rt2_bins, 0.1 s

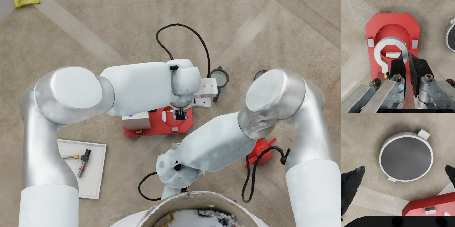R 301 -31 34, 17 -7 -98, 38 92 0, 95. L 441 -40 122, 0 0 -100, -100 6 0, 8. Camera 102 24 1435, 25 -3 -97, -11 -99 0

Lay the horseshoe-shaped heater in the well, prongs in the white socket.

0 128 128 128 128 128 128 0 130 127 120 128 127 127 255
